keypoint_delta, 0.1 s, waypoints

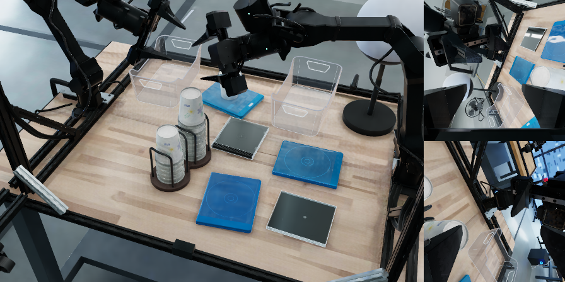R -26 592 950, -82 47 31, -26 -80 54, 73. L -91 579 1012, 88 35 -33, -43 88 -21, 79. Camera 917, 0 66 75, 100 0 0

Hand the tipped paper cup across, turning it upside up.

R500500501487491475511509518 L500501501498503499502495500
